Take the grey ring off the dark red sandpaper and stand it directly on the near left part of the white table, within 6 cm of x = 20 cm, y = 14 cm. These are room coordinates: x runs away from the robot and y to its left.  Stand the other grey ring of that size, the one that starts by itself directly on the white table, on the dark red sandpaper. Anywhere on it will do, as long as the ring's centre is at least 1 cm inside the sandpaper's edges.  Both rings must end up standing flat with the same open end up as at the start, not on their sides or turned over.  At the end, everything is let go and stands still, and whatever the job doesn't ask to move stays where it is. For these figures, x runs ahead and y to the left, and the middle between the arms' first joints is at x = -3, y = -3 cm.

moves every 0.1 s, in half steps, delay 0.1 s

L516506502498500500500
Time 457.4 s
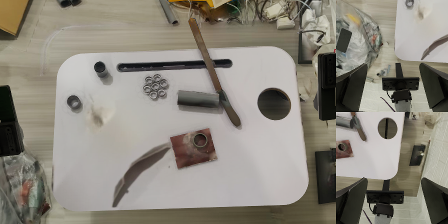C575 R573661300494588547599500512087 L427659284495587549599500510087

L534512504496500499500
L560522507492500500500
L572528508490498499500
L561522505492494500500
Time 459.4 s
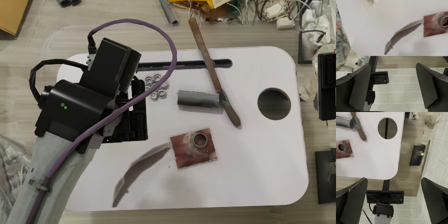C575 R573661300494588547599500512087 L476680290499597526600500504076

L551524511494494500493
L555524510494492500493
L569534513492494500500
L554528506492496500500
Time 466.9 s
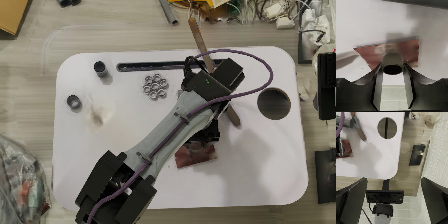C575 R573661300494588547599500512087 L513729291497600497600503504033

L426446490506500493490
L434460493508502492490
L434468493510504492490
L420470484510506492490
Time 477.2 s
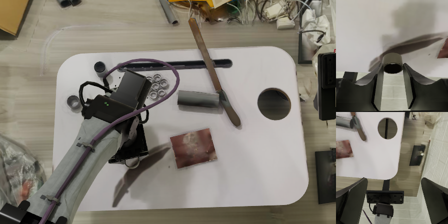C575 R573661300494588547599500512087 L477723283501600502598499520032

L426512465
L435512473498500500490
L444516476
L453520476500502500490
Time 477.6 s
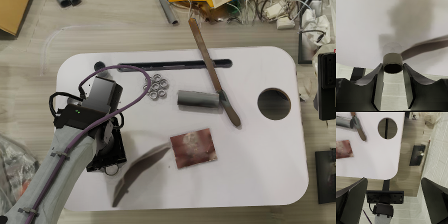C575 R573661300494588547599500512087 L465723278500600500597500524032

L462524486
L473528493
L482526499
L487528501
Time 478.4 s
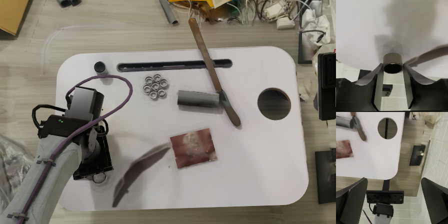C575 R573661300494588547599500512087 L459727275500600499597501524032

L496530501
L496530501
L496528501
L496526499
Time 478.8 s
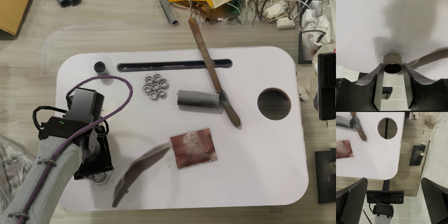C575 R573661300494588547599500512087 L459728276500600501597500524032

L494524499
L495524497
L495524497
L495524495
L495524495
L495524495
L495522495
L495522495
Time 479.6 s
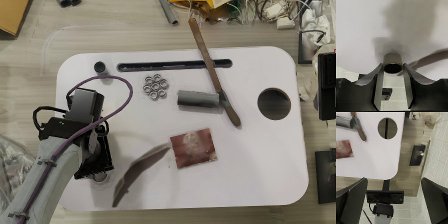C575 R573661300494588547599500512087 L459729276500600501597500524032

L495520497
L496516499
L496516499
L497516497
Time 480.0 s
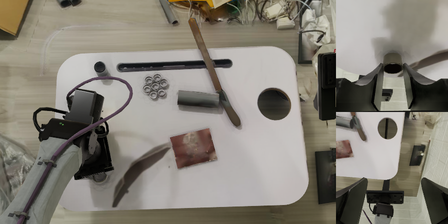C575 R573661300494588547599500512087 L459729276500600501597500524032

L497516497
L497516497
L497516497
L497516497
L497514497
L499512498
L499508498
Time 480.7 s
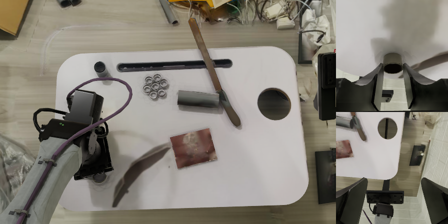C575 R573661300494588547599500512087 L458730276500600501597500523032

L499508498
L499508498
L499508498
L499508498
L499508498
L499508498498498501529
L499506498498498501529
L499504498498498501521
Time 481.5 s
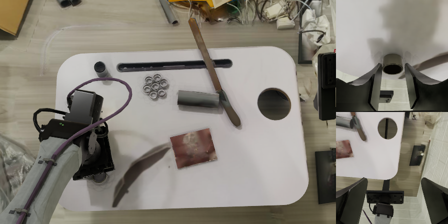C575 R573661300494588547599500512087 L458731275500600501597499523049

L500496502
L500494502
L500494502
L500494502
L500472502
L500450502
L492426516500488500500
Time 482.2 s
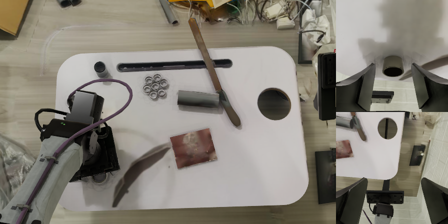C575 R573661300494588547599500512087 L458732275500600499597500523060

L485406533502476500500
L476418554502468500500
L471440559498462500500
L467464556492462500500
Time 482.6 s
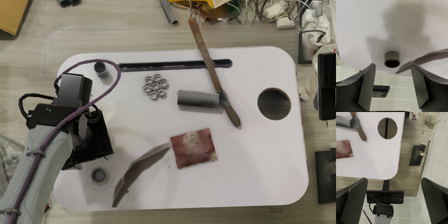C575 R573661300494588547599500512087 L456722284501600504595498532060

L467478558490462499500
L470480562492462500500
L471480567496460499500
L470480569496460499500
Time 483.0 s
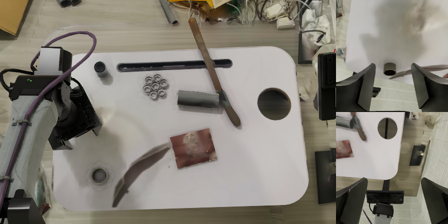C575 R573661300494588547599500512087 L450721296500600502587499549060

L470482569496460499500
L473482565494462499500
L483484541494470499500
L489486528492474498500
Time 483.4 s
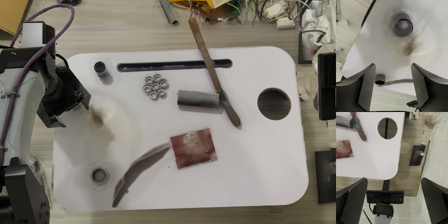C575 R573661300494588547599500512087 L444721309500600503577498563060

L490486522492476498500
L489488528494478499500
L490488522494478499500
L494488515494482499500
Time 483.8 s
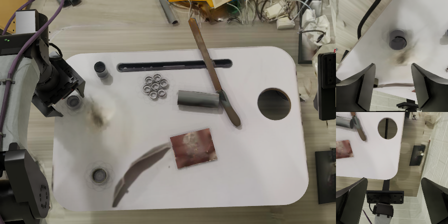C575 R573661300494588547599500512087 L441721315500600502571498570060

L499486506494486499500
L499490504494488499500
L499494504494488499500
L498496508496486499500
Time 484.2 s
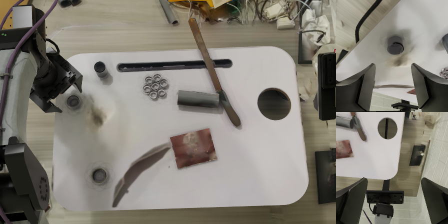C575 R573661300494588547599500512087 L440721318500600502568499574060

L498498508496486499500
L498496510496486499500
L498492508498488500500
L500490502498492500500
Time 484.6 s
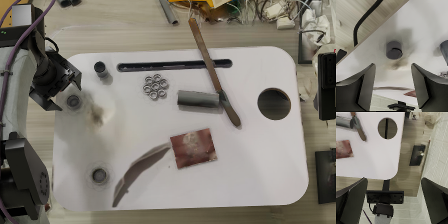C575 R573661300494588547599500512087 L439723319500600501565499576060

L502488499496494499500
L502488499496494499500
L502486499498494500500
L503488497496494499500
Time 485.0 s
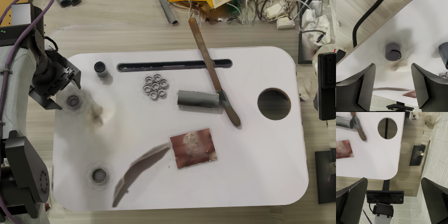C575 R573661300494588547599500512087 L439723320500600501564499577060

L503488495496494499500
L503486495496494499500
L503488497496494499500
L503486497496494499500
L503486497496494499500
L503488497498494500500
L503488495496494499500
L503488495496494499500
L503488495
L503488495
L503488495
L503488497
L502492499
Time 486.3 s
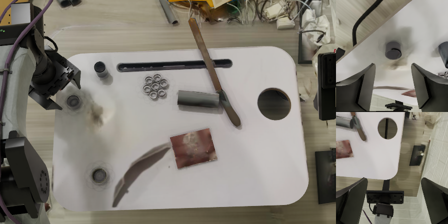C575 R573661300494588547599500512087 L439722320500600500563499578060

hold
hold
hold
hold
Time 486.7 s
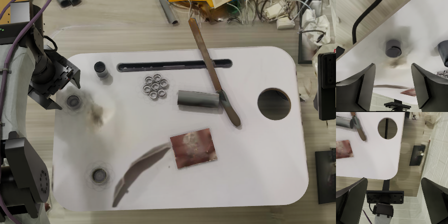C575 R573661300494588547599500512087 L440721320500600500562500579060

hold
L501510496
L500520492
L501536488
L499548487
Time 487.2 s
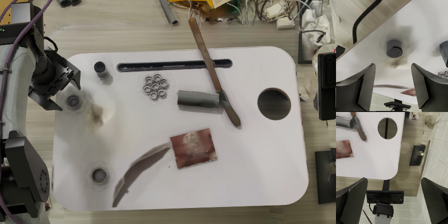C575 R573661300494588547599500512087 L440723318501600498562501579060

L498544500506502500500
L497538512512502501500
L496530517512502501500
L496526516512502501500
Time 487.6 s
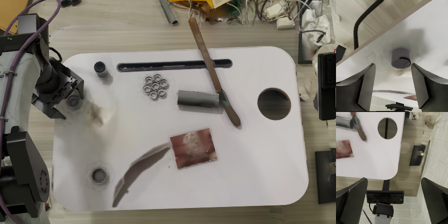C575 R573661300494588547599500512087 L440730316501600495562503579060

L497518514510502501500
L498516508508502502500
L498512508506502501460
L497510505506502501460
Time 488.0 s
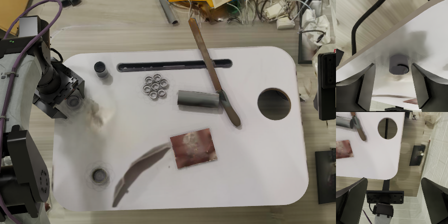C575 R573661300494588547599500512087 L440732317501600498562501579052

L497508503504502501472
L497508503504502501488
L497508503504502501488
L497508503504502501488
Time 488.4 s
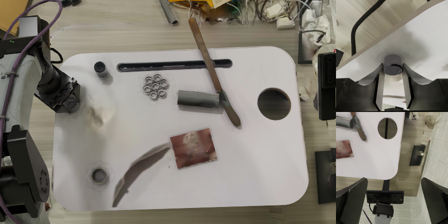C575 R573661300494588547599500512087 L440732317501600498562501579029

L497484503
L498460501
L498460501
L498464501
L498472500
L499474498
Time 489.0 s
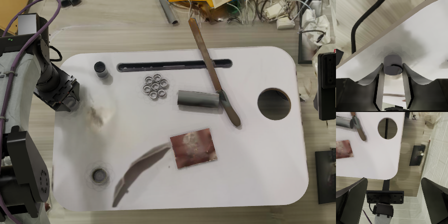C575 R573661300494588547599500512087 L440730318501600498562501579029

L498476500
L498476501
L498476501
L498476501
L498474501
L498476501
L498476501
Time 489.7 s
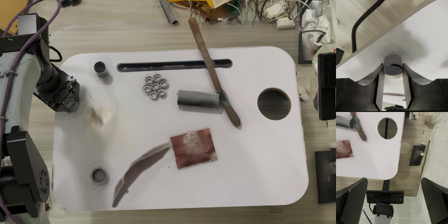C575 R573661300494588547599500512087 L440730317501600498562501579029

L498478501
L498478501
L498478501
L498478501
L498478501
L497478503
L497478503
L497480503
L499484504
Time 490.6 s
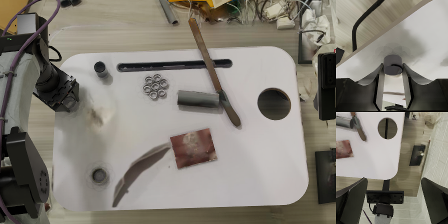C575 R573661300494588547599500512087 L440729317501600498562501579029

L500486502
L500488502
L499488504
L499488504
L499488504
L508468500504506501490
L517450496504512501490
L545446487504518501490
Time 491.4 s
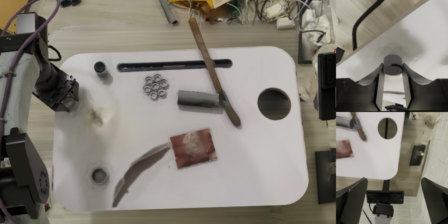C575 R573661300494588547599500512087 L440728317501600498562501579029

L568454478504524501490
L588468469500528500490
L595488460498528501490
L590504455494526500490
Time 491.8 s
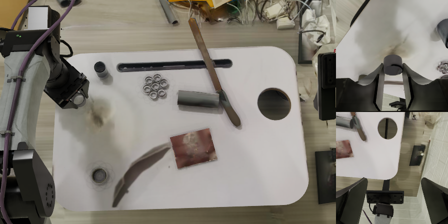C575 R573661300494588547599500512087 L449719316500600503570498572029

L586512456494524500490
L584510462496522501490
L586508462498522501490
L587506464500522500490
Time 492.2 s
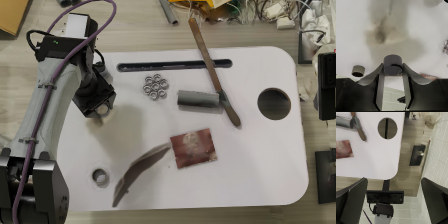C575 R573661300494588547599500512087 L463719310500600499579500561029

L587506466502520500490
L588508469502520500490
L588508471502518500490
L588508471502518500490
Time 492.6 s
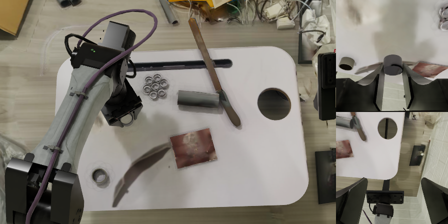C575 R573661300494588547599500512087 L477719304500600499587500549029

L588510471502518500490
L587508473502518500490
L589510475502518500490
L590510478502518500490
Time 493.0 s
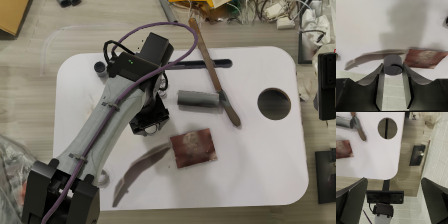C575 R573661300494588547599500512087 L491718299500600500593500537029

L584516478500516502490
L559526480495510503490
L546542481492508506490
L538548481492506508490
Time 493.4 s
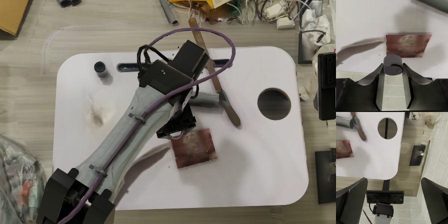C575 R573661300494588547599500512087 L503716296503600504596496527029

L539548483492506506490
L539544483494506507490
L534542486495506505490
L525538492495502505490
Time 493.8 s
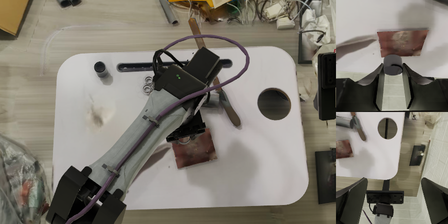C575 R573661300494588547599500512087 L508718294502600503597497523029

L517542496495502505490
L515546498495502505490
L516550496495502505490
L518554494497504505490
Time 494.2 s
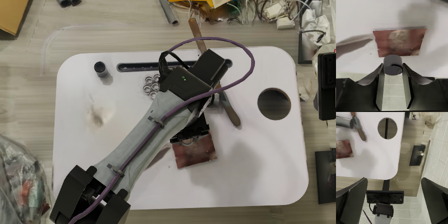C575 R573661300494588547599500512087 L509719293502600502598498521029

L520556495497506505490
L519554497497504505490
L515552498497504505490
L512546501
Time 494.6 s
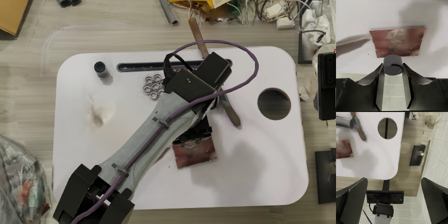C575 R573661300494588547599500512087 L511720292501600501598498520029

L510542501
L512542501
L512542501
L512542501
L510542501
L512542501
L508538500
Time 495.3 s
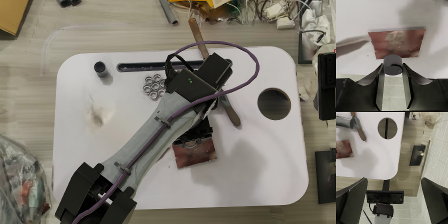C575 R573661300494588547599500512087 L511721292501600501598499520029

L506530500
L504528499
L504528499
L504528499
L504528499
L504528499
L505528497
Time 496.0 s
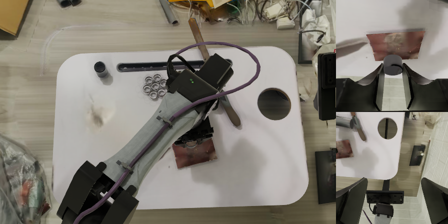C575 R573661300494588547599500512087 L512722292501600501598499519029

L503524497
L500516498
L499512498
L497512497
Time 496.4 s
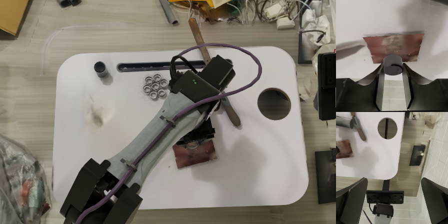C575 R573661300494588547599500512087 L513724293501600501598499519029

L497512497
L497512497
L497512497
L497512497
L497520497
L497530497
L495538497
L495542497
L497538497
L498532500
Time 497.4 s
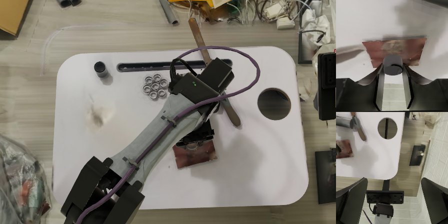C575 R573661300494588547599500512087 L513728292501600500598499519029

L498524500
L497520497
L497518497498498501532
L495516495497498503532
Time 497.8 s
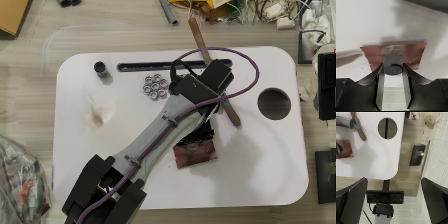C575 R573661300494588547599500512087 L513729293501600501598499519032

L495514495497500503524
L495514495
L495514495
L495514497
L495512495
L495490495
L495468495
L493438494502498499500
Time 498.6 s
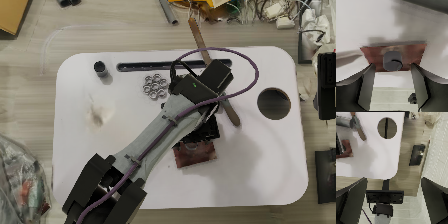C575 R573661300494588547599500512087 L513730293501600501598499519059

L490412489505500495500
L476384473510500492500
L465352460516500486500
L453354449518498484500
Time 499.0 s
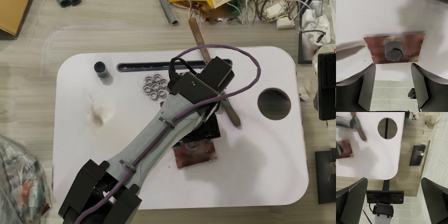C575 R573661300494588547599500512087 L512722292503600503598497519059

L444380436516498487500
L452432446508500494500
L465468460
L474484473500500498500
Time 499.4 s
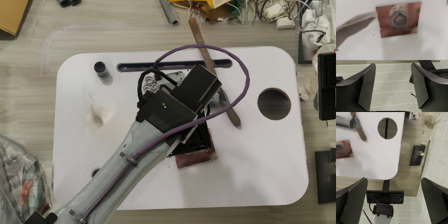C575 R573661300494588547599500512087 L507704285510599513598488518059

L477484478
L478474480
L485468488506500493500
L484472490505500495500
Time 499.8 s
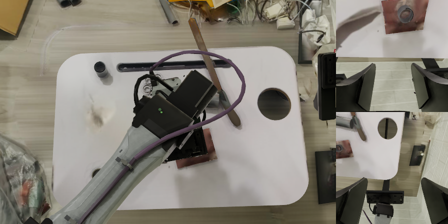C575 R573661300494588547599500512087 L505705282509599511598489518059

L486478490
L487482493
L487482493
L489482493
L489480495
L489480495
L489480495
L489480495
L489480495
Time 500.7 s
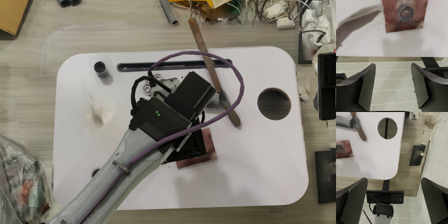C575 R573661300494588547599500512087 L504704282510599512598488518059

L489484493
L491490494
L495498495
L497502497
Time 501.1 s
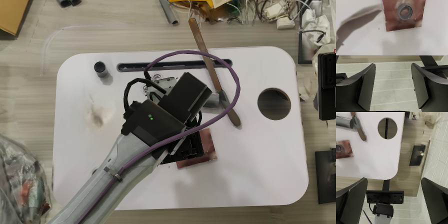C575 R573661300494588547599500512087 L503701281511598514597486518059

L497502497
hold
L499502498
L499502496
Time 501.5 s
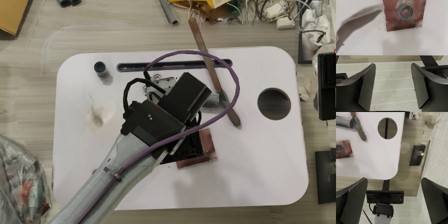C575 R573661300494588547599500512087 L503701281511598514597486518059

L499502496
L499502496
L499502496
hold
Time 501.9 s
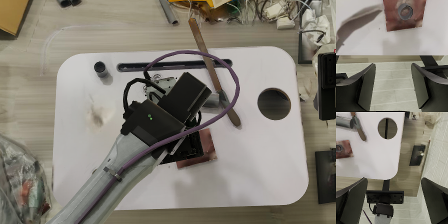C575 R573661300494588547599500512087 L503701281511598514597486518059

hold
hold
hold
hold
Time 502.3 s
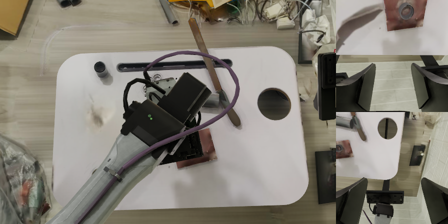C575 R573661300494588547599500512087 L503701281511598514598487518059

done
